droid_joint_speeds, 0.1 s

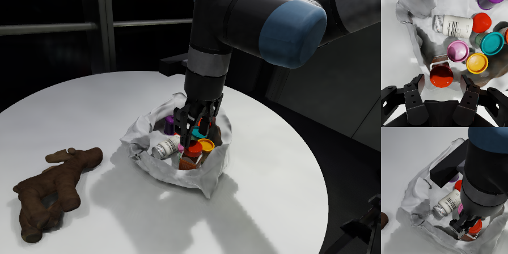R joints -183 -65 105 -130 -90 -8, 584 108 139, 0 0 -100, 10 -100 0, 57. Camera 342 420 438, 52 -63 -58, -70 -70 13

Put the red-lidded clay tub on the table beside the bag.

[0.02, 0.05, 0.02, -0.08, 0.00, 0.03, 0.33]
